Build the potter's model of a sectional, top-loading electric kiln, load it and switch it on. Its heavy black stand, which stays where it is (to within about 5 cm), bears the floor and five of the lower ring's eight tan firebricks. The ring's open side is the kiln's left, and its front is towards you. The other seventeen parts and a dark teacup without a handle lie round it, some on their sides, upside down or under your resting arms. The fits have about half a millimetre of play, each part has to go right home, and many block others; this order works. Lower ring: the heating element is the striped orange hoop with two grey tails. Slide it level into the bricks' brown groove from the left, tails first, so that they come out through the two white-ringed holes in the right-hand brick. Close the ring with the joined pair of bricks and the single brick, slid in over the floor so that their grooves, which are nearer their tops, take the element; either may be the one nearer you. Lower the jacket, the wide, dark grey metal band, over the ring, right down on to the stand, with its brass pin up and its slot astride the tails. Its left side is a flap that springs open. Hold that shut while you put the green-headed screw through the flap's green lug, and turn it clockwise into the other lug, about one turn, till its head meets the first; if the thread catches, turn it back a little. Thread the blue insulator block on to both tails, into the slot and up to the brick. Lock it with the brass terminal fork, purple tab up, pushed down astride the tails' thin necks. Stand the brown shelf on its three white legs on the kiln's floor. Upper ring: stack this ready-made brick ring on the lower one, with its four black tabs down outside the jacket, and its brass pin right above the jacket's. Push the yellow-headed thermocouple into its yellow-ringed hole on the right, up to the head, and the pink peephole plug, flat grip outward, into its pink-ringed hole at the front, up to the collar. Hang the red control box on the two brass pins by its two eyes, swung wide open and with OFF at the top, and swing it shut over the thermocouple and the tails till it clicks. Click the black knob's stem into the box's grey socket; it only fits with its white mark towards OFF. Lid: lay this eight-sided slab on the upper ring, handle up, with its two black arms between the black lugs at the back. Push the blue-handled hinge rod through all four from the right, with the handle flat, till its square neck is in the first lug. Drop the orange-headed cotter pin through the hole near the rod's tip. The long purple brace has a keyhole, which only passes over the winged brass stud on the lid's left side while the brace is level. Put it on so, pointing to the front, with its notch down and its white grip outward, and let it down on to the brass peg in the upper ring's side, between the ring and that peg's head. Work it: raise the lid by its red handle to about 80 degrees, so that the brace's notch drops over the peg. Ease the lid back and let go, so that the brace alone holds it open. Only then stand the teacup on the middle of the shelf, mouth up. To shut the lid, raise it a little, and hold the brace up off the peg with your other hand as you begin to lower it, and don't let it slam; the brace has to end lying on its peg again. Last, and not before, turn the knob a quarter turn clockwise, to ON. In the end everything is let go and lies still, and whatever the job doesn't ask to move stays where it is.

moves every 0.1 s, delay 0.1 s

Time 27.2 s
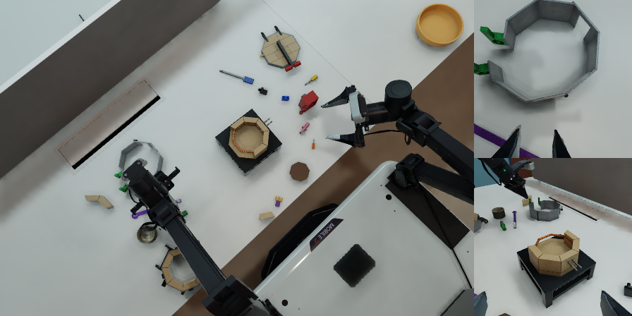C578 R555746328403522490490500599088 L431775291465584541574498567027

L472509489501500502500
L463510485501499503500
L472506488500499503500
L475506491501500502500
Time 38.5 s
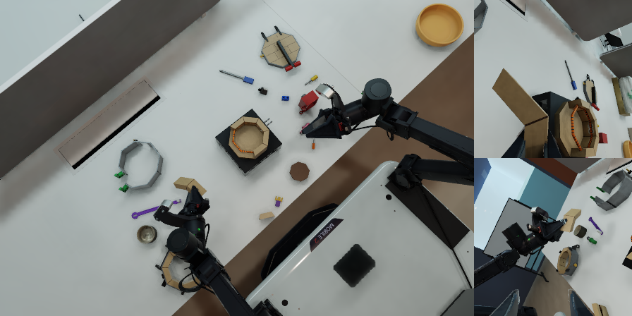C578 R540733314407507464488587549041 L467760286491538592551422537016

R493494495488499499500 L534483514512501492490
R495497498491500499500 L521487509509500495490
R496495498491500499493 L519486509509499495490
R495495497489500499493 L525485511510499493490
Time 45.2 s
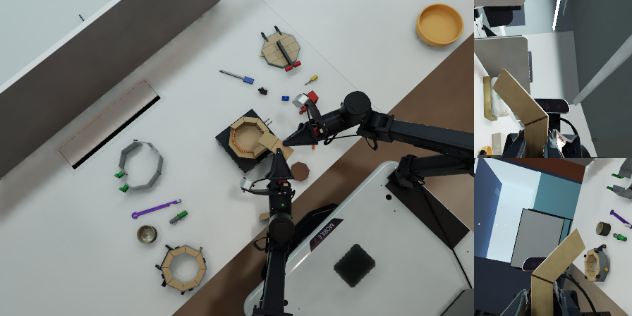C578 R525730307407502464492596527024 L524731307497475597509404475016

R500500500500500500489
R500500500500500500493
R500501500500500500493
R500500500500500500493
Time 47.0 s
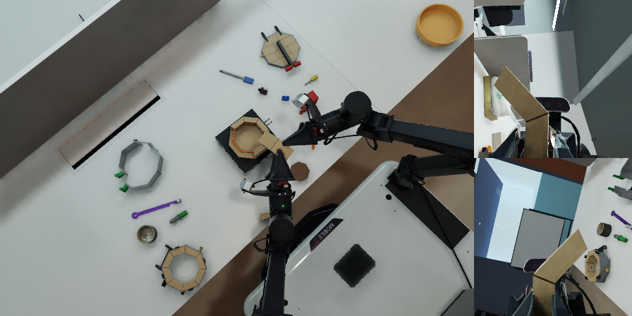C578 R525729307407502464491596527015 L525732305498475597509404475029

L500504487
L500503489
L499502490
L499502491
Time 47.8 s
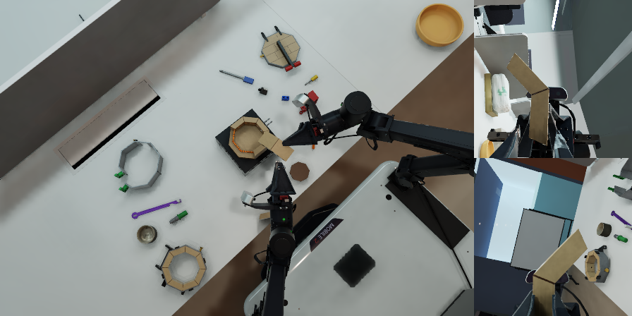C578 R525729307407502464491596527015 L525733298498474597509404475029

L499501498
L499502499
L499502499
L499502499
L499502499
L499502499
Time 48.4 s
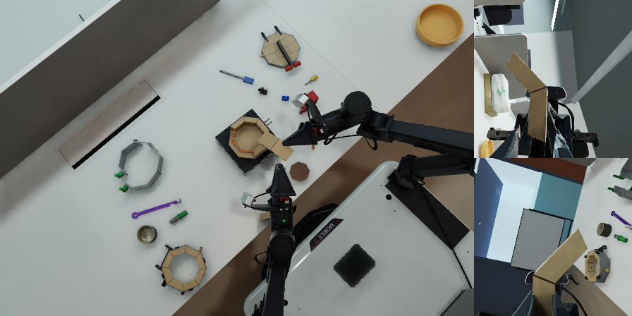C578 R525729307407502464491596527015 L525733298498474597509404474029

hold
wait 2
L493502493499501506500
L486504487498502512500
R494504499507498496490 L483504490497503518500
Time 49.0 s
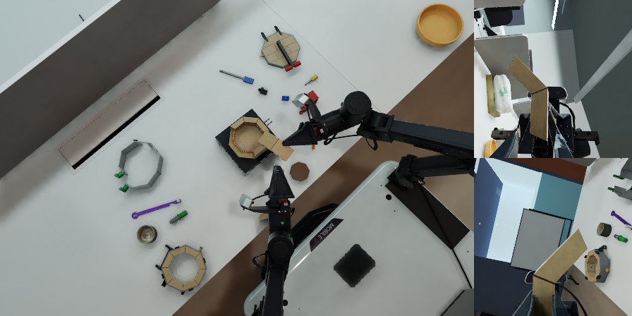C578 R525729307407502464491596527015 L523733296499474597513404475029

R488508498514497492490 L484505497497504521500
R486514497518496490490 L486505501497505522500
R486518497518496489490 L487503503497506522500
R486520498519496489490 L488500504497506522500
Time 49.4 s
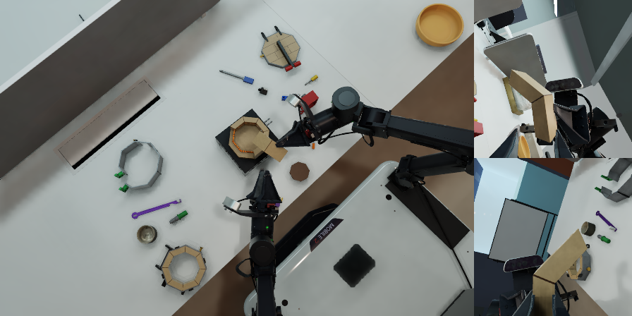C578 R520732307409515462498590542015 L515735294508478597536410476029

R486519498519496489490 L489499505497505523500
R487520498519496489490 L491501506497505523500
R487520497519496489490 L491502507497505522500
R488521497519496489490 L490503506497505522500
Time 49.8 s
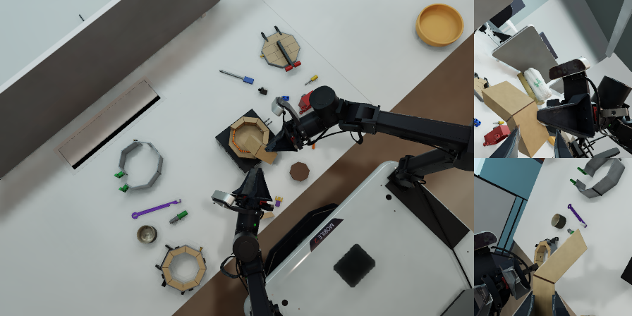C578 R514738306414536464506578563015 L510734296519483597558422475029

R488521498519496489490 L490503504497505522500
R488523499519496489490 L490503502497505522500
R488523499519496489490 L490503501497504522500
R488524499519496489490 L488504498497504521500
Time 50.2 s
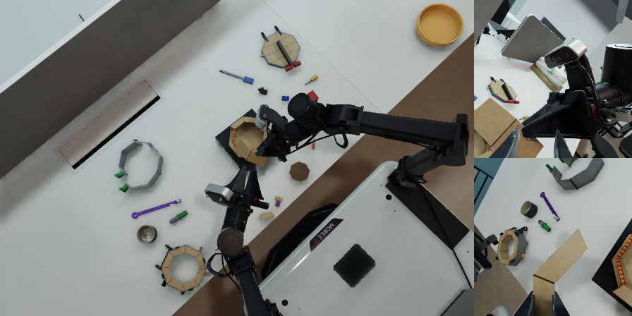C578 R509746305422555471512559580015 L505734297528492596576441473029

R488524499519496489490 L487505495497504521500
R488525499519496489490 L485507490496505522500
R488526499519496489490 L485506486497505522500
R489527500519496489490 L483507480497505522500
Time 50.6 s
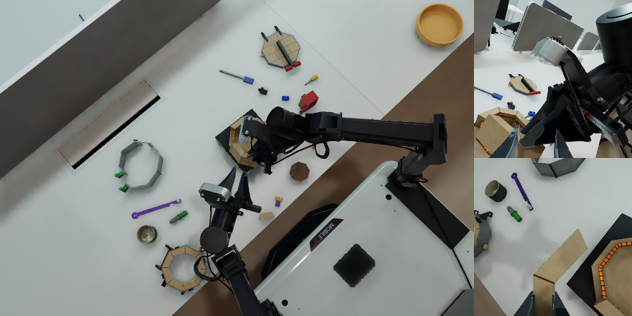C578 R503755305432571482514536592015 L498736294533503594588462471029

R489527500519497489490 L482508475497505521500
R490526500518497489490 L481509471497505520500
R491524500516497490490 L482509470498505518500
R495519502512498492490 L487508475498505513500
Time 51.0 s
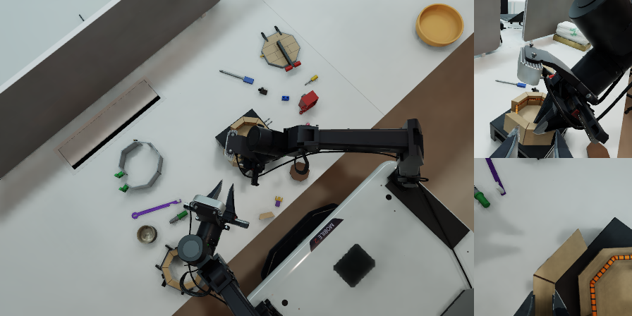C578 R498765304442582497512512599015 L489738285534515593594486468029

R500514506507499495490 L490506478499504510500
R504510509504500497490 L492505480499504508500
R505508509502500498490 L493504482499503507500
R504507508 L495503485499503505500
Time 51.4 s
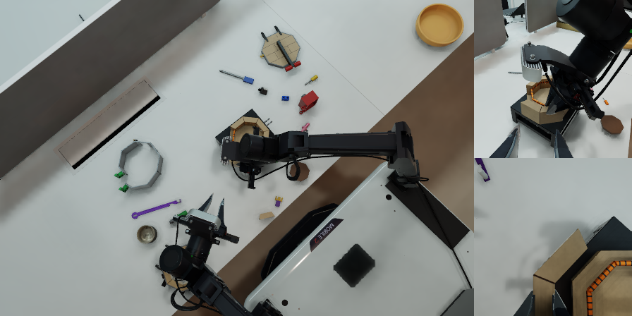C578 R497770305447585502510503599015 L484740277534521592594499465029

R502503506 L498503490500503502500
R503503506501500500490 L501501495
R504503506 L502499498
R505502507 L502498499
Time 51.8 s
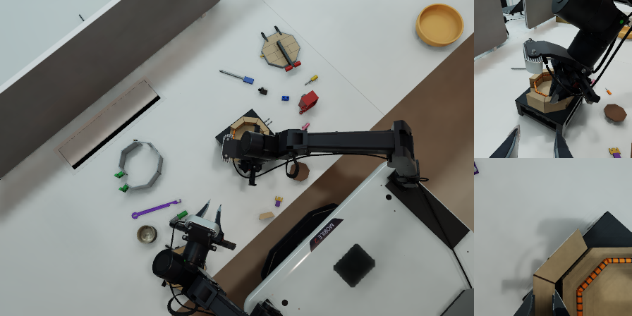C578 R498773308448586503510502600015 L482741274535523591593504464029

R504501507 L502498499
R504501507 L502498499
R504501506 L502498499
R503500504 L502498499
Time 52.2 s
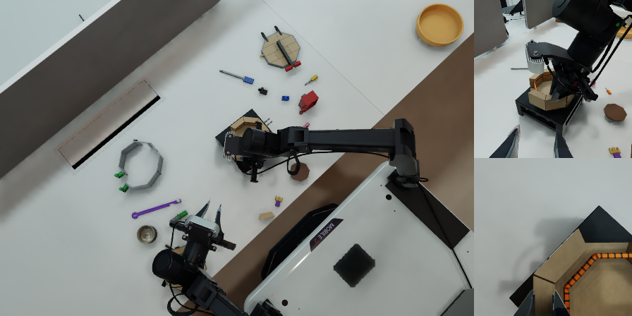C578 R500774311449586505510501599015 L482741274535523591593504464029

R502498501 L502498499
R501498500 L502498499
R501497499
R502497499
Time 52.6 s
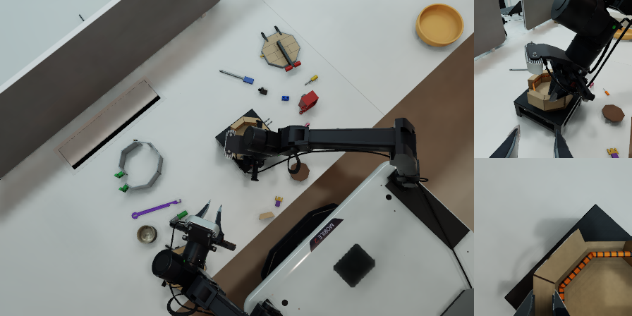C578 R500775312448585505510501599015 L482741274536522591593503463029

R502498499
R502498499
R501498499
R501497499
R501497499
R501498499
R501498499
R501497499
R501497499
R501497499
R501498499
R501498500
R501498500
R501498500
R501498500
R501498500
R501498500
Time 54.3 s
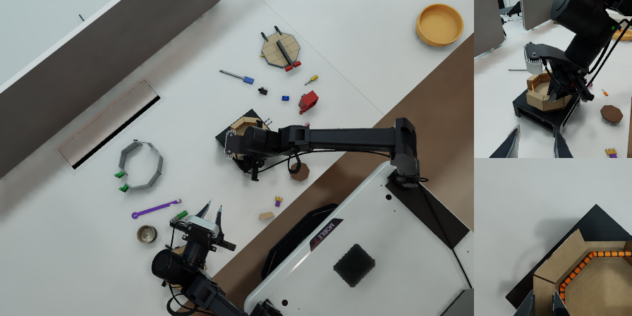C578 R500774312448585504510501599015 L483741274536522591593502463029

hold
hold
R502502500501500500490
R503505500502500499490
R502508501503500499490
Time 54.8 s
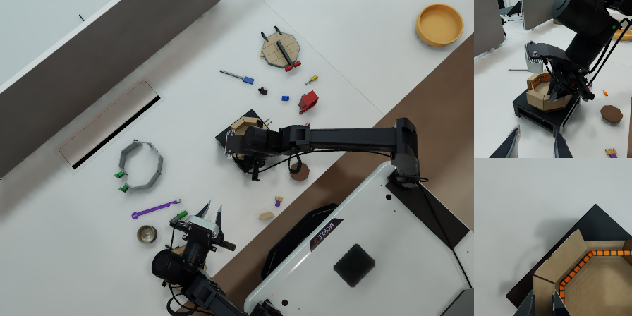C578 R501775312448585504510501600015 L483741274536522591593502463029

R501506500
R500503501
hold
hold
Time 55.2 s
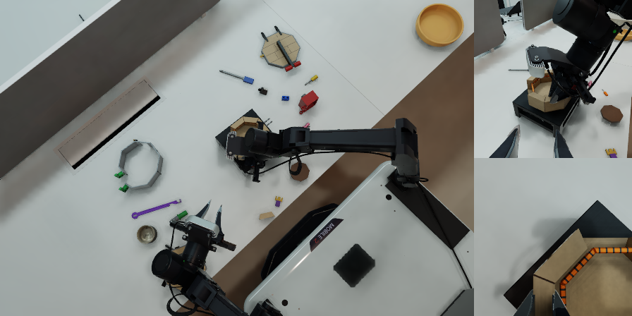C578 R501776311448586505510500600015 L483741274536522591593502463029

hold
hold
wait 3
R502501502
R503501505
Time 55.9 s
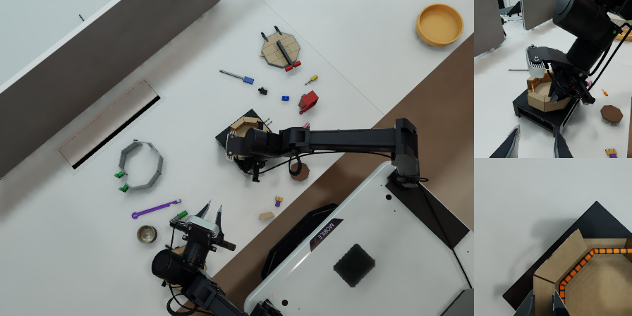C578 R501776312448585506510499600015 L483741274536522591593502463029

R504501506
R505501507
R505502507501501499490
R504502508501502498490
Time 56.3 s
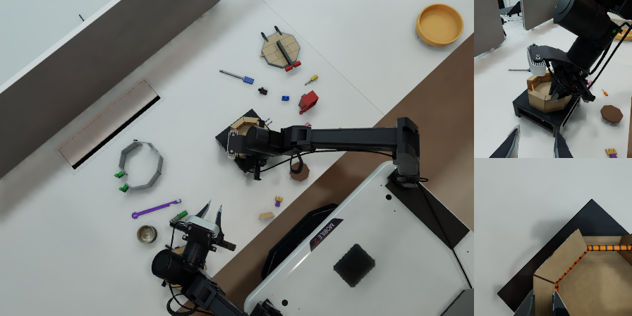C578 R502776313448585506510499600015 L483741274536522591593502463029

R504502507502502498490
R504502506
R503502505
R503502505
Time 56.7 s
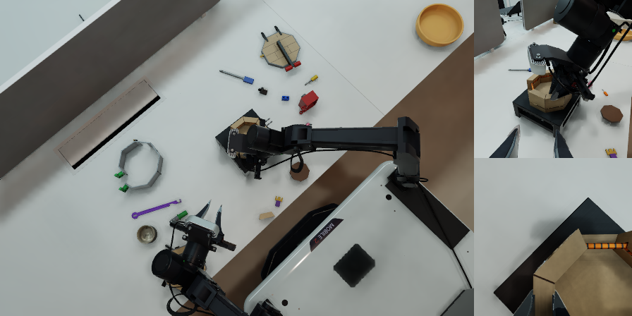C578 R502776314448585507510498599015 L483741274536522591593502463029

R503502505
R503502505
R503502505
R503502505
R503502505
R503502504
R502502504
R502502504
R502501504
R503501504
R503502504
R502502504
R502501504
R503501504
R503502504
R502502504
R502501504
R503501504
R503502504
R502502504
R502501504
R502501504
R502502504
R503502504
R502501503501501499523 L500498498497493498500
R501501502500500499523 L499496497494486495500
R500501500499500500516 L498497497493481494500
R497499493497498501500 L497500497492479493500
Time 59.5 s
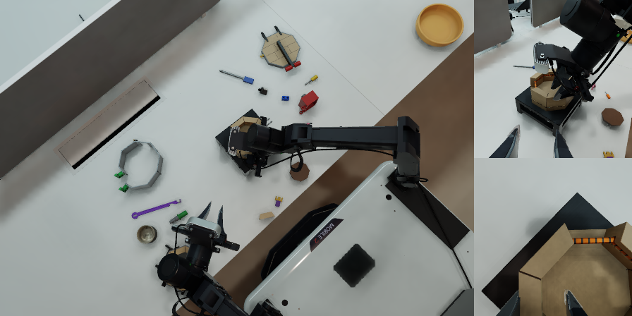C578 R503776316450586510512495599036 L483739273528524593596498472029

R502490491497498501500 L497503497492479492500
R507481490497498501500 L498504497492478492500
R513472496497497504500 L498508498493479492500
R515465503497496509500 L498509497493480493500
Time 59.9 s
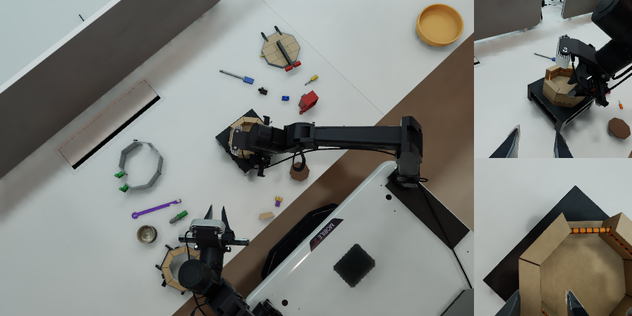C578 R506774316452587510512495599037 L484739271508532595599488496029

R510472502497496509500 L497508498494485495500
R508477501495494511500 L498508498495486496500
R510478503495492514500 L499509498495486495500
R512473508495492517500 L500509497495485495500
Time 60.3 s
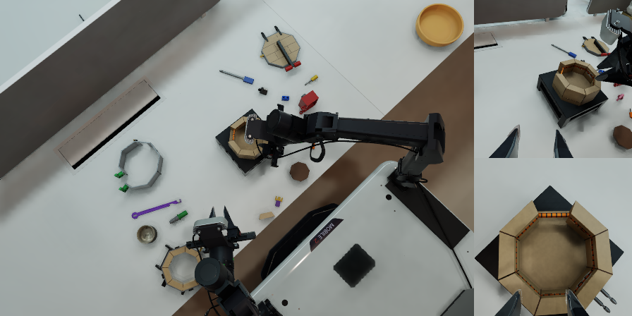C578 R515765323446583512513494599037 L485742270494538592597483514029

R514473505495490522500 L500512497494482495500
R517476502495488524500 L502515497493480494500
R508481495496489519500 L499512497495485496500
R508482492497489520500 L499513496495483495500
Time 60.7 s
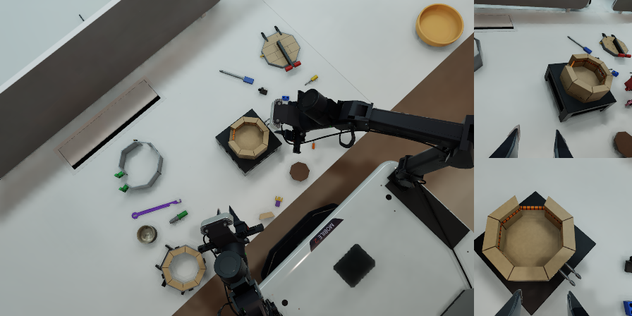C578 R525759330430571509510497599037 L488746270481546587592478532029

R517485489497488523500 L503515497494481494500
R525483490497488525500 L504518497494479494500
R525480488498487526500 L502517496494479495500
R516481486498488521500 L500512496496483497500
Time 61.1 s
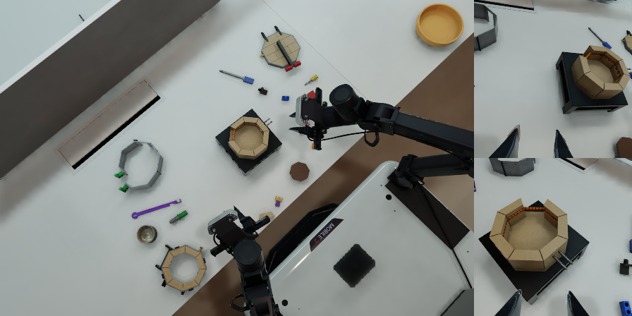C578 R536758331416555504505500600037 L492752269469555578583475550029

R517480485498488518500 L500511496496484497500
R523478486499488518500 L502510498496484497500
R527478486499488518500 L503511497496484497500
R527476486499488517500 L505515496495482496500
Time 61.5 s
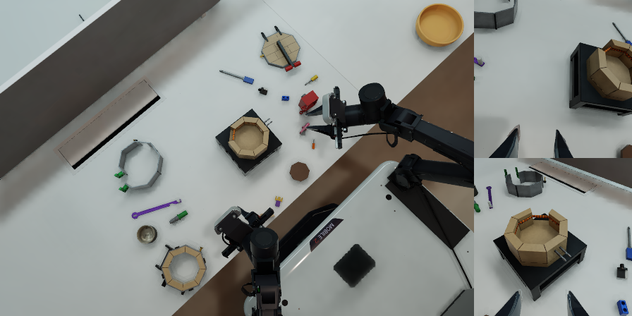C578 R546754331408539501501500600037 L495757269460562568572476565029

R528475486499488516500 L507517496495479496500
R518479485500489512500 L504512496497484498500
R505487484500489507500 L504512496496483498500
R498492486499491505500 L508515497495480497500
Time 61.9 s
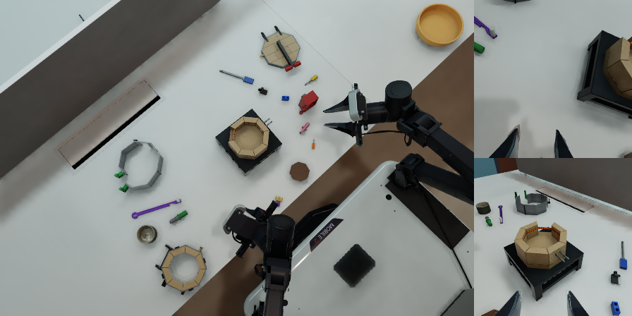C578 R556748331404526498497500600037 L499763268453569555557477579029

R498493488499492504500 L513520497494478496500
R497492488500492504500 L513521495494477496500
R497491488500492504500 L513519496494477497500
R497491488499492504500 L514519496494478497500
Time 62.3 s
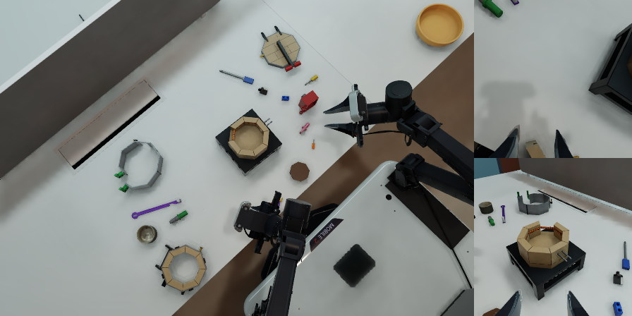C578 R556749330404526497497500600037 L506771268448578535535482592029

R497491488499492504500 L516519497494479497500
R497491488500492504500 L518520497493479496500
R497491488500492504500 L518518497493480497500
R497491488500492504500 L516515496494483498500
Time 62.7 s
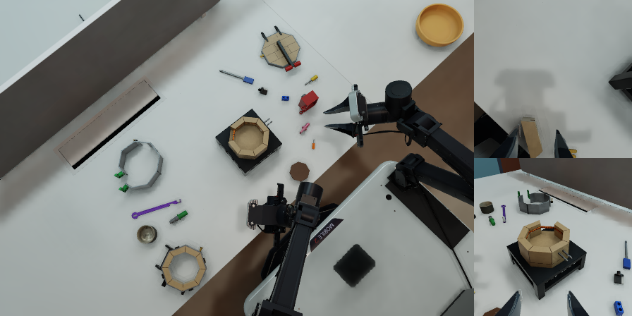C578 R556749330404526497496500600037 L515779269448584514508489599029

R497490488500492505500 L512511495496487499500
R497490488500492505500 L505505495497493500500
R496490489500492505500 L503503496497494501500
R496491489500492504500 L504503498497494501500
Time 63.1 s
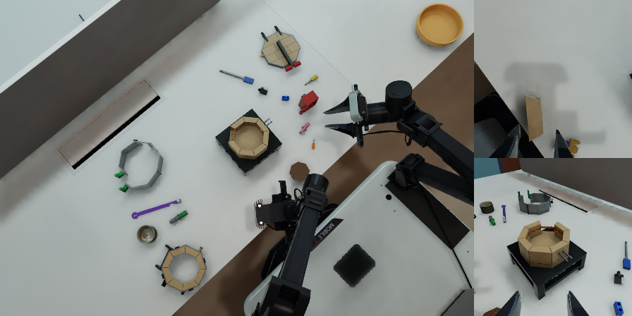C578 R556749330404526496496500600037 L520784269451587502493493600029

R497491488500492504500 L504504497497495501500
R497491488500492504500 L503503497497496501500
R497490488500492505500 L503503497497496502500
R497490488500492505500 L503503497497496502500
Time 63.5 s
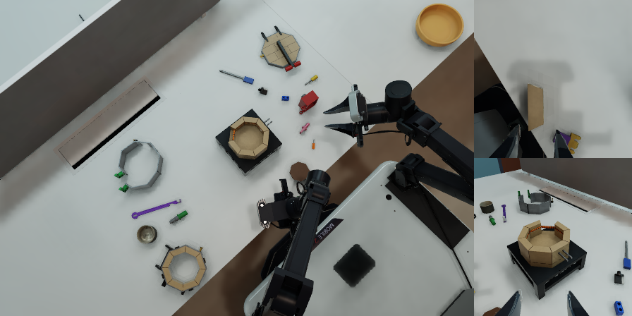C578 R556749330404526496496500600037 L523786269453588496485496599029

R497490488500492505500 L503502496497496501500
R497491488500493504500 L501501496497497502500
R497491488500493504500 L498500496498499503500
R497493491500494503500 L496499496498500503500
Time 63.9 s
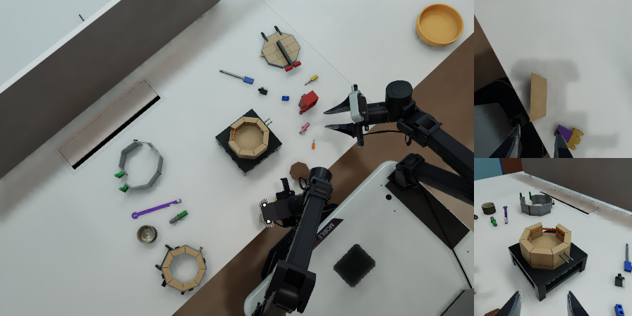C578 R556748330403525495495500600037 L525787269455589492480498598029

R497493492499494503500 L496498497498501503500
R498493492499494503500 L496498497498501503500
R498492491500494503500 L495498496499501503500
R498493491500494503500 L495498496499501503500
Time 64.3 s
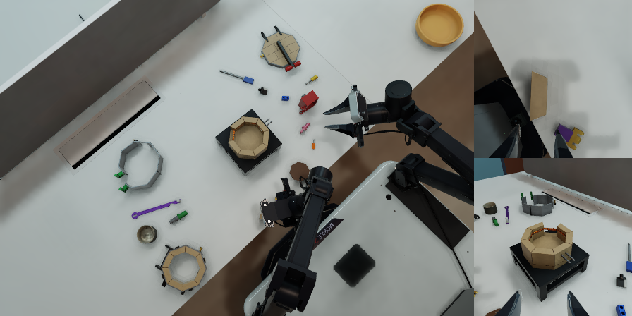C578 R556748329403525495494500600037 L526787269455589492480499598029

R498493491500495503500 L495498497499501503500
R498493492500495503500 L495497497499501503500
R498494492500495503500 L495497497499501503500
R498494492500495503500 L496497497499501503500
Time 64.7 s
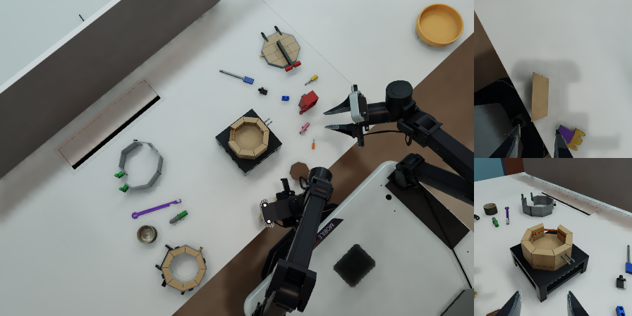C578 R556748329403525495494499600037 L526787269455589492480499598029

R498495492500495503500 L496497497499501503500
R498495493499495503500 L495497497499501503500
R498495493499495502500 L495497497499501503500
R497494492499495502500 L495497497499501503500
R498494491499495503500 L496497497499501503500
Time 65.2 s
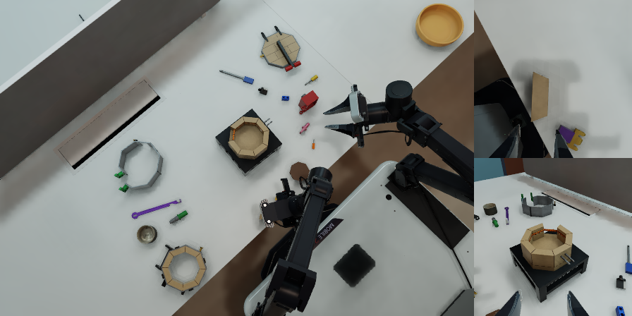C578 R556748329403525495494500600037 L526787269455589492480499598029

R498494492500495503500 L496497497499501503500
R498494493500495503500 L496497498
R498495493500495502500 L496497499
R498495492500495502500 L496497499
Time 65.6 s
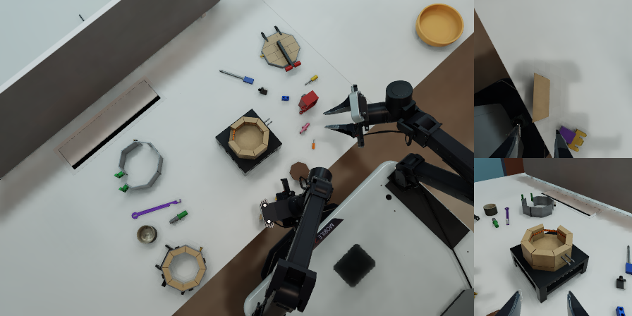C578 R556748329403525495494500600037 L525787269454589491480499598029

R498494492499495502500 L496498499
R498494493499495503500 L496498498
R498494493500495503500 L496498498
R498494492500495503500 L496498498
R498494492500495503500 L496498498
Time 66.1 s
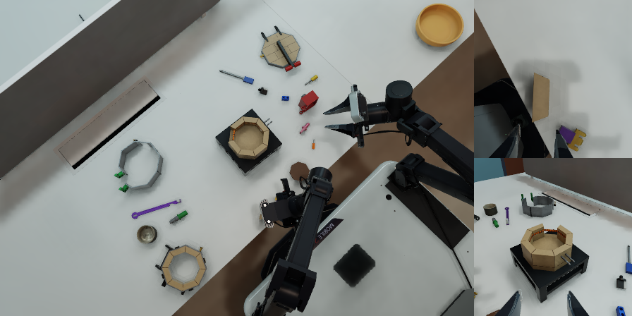C578 R556748329403525495494500600037 L525787269454589491480499598029

R498494492500495503500 L496498498
R498495492500495502500 L497498499
R498495492499495502500 L498498500
R498495492499495502500
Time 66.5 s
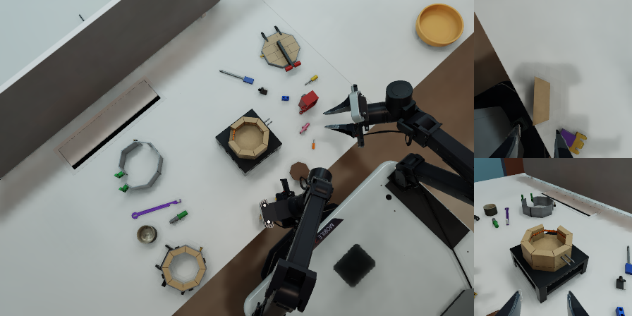C578 R556748329403525495494499600037 L525787268453588491481500598029

R498495493499495502500
R498495493500495502500
R498494492500495503500
R498494492500495503500
R498494492500495503500
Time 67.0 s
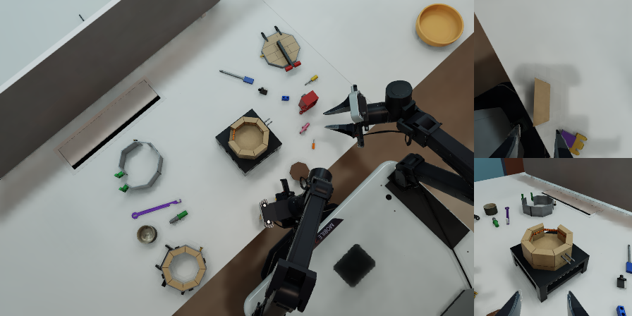C578 R556748329403525495494500600037 L524787268452587491481500598029

R498495492500495502500
R498495492500495502500
R498495493499495502500 L495507499
R498494493499495503500 L491513499
R498494492499495503500 L491516500500501500500
R498493492500495503500 L493512502
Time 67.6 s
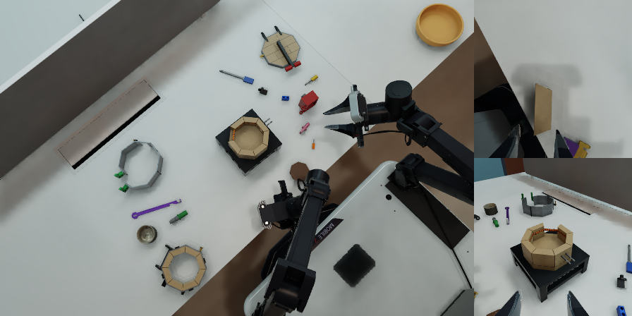C578 R556748329403525494494500600037 L523789268452587491481500598029

R498494492500495503500 L495510502
R498494492500495502500 L495509501
R498494492500495502500 L495508500
R498495492499495502500 L496508500
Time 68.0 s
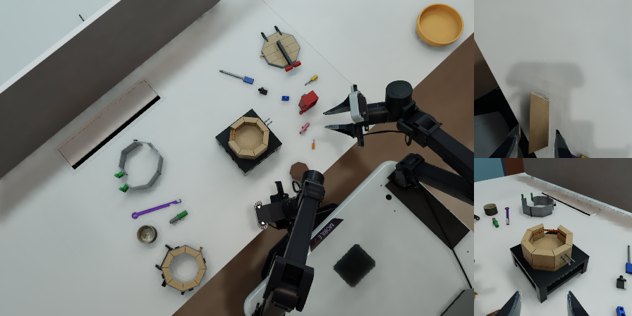C578 R556748329403525494494500600037 L521793268452587491481500598029

R498494493500495503500 L496508501
R498494493500495503500 L495508501
R498494492500495503500 L497505501
R498494492500495503500 L498503501
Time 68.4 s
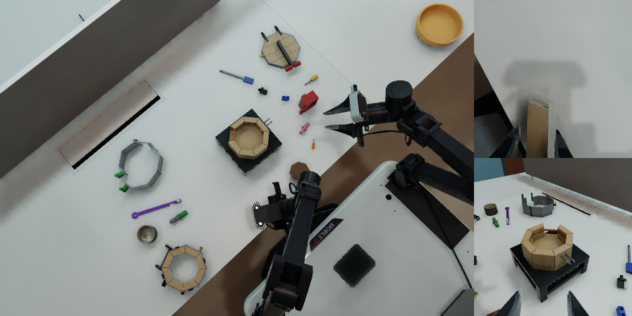C578 R556748329403525494494500600037 L519795268452587491481499598029

R498494492500495503500 L499502500
R498495493500495503500
R498495492500495502500
R498495492500495502500
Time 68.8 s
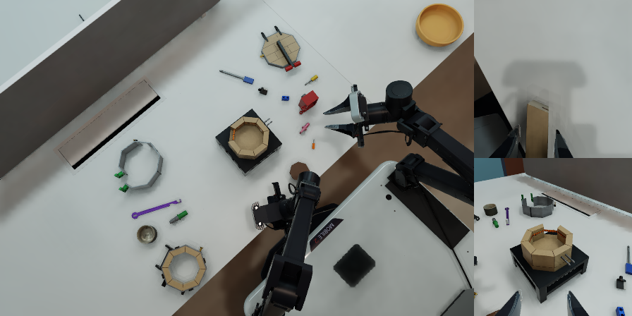C578 R556748329403524495494499600037 L519796267452587491482499598029

R498495493499495502500
R498494493499495503500
R498494492499495503500
R498493492500495503500
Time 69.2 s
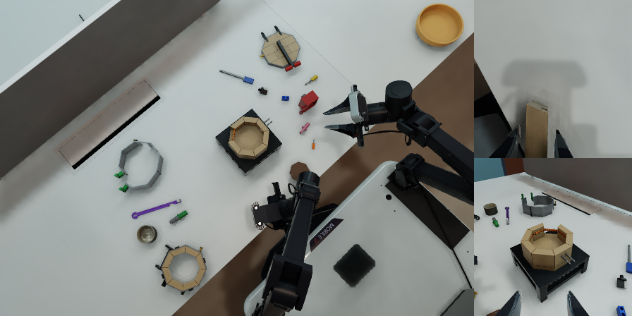C578 R556748329403525494494500600037 L519796268452587492482499598029

R498494492500495503500
R498495492500495502500
R498494492500495502500
R498495492499495502500
R498494493499495503500
R498494493500495503500
R498494492500495503500
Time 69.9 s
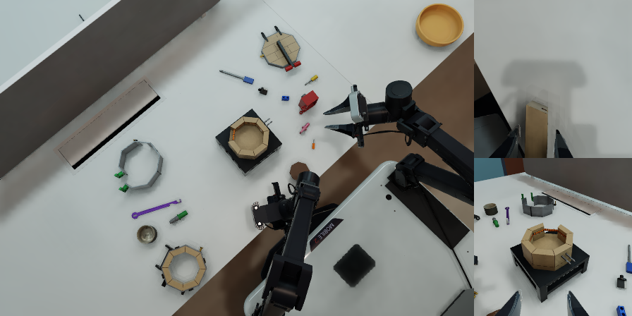C578 R556748329403525494494500600037 L519796268452587492482499598029

R498494492500495503500
R498494492500495503500
R498495492500495502500
R498495492499495502500
R498495493499495502500
R498495493499495502500
R498494492500495503500
R498494492500495503500
R498493492500495503500
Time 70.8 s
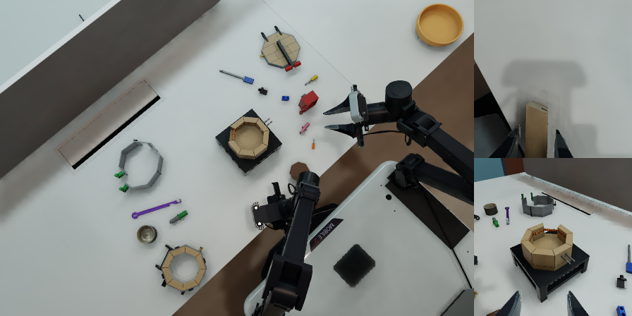C578 R556748329403525494494500600037 L519796268452587492482499598029

R498494492500495502500
R498495492500495502500
R498495493499495502500 L500500500500500500478
R498494493499495503500 L500500500500500500478
R498494492500495503500 L500500500500500500489
